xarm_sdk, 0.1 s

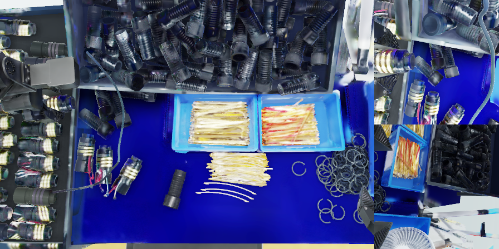R 271 -337 206, 79 21 -57, 24 -97 -2, 103. L 387 338 144, 4 -14 -99, -98 -18 -1, 37. Camera 209 42 975, 18 1 -98, 7 -100 0
right.set_servo_cartesian([271.2, -337.2, 205.5, -178.2, -55.2, 12.5])
right.set_gripper_position(850)
left.set_servo_cartesian([387.1, 337.9, 144.0, -179.3, -8.0, -79.6])
left.set_gripper_position(308)

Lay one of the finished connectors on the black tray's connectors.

left.set_servo_cartesian([391.2, 373.6, 133.2, -179.5, -5.5, -83.1])
left.set_gripper_position(0)
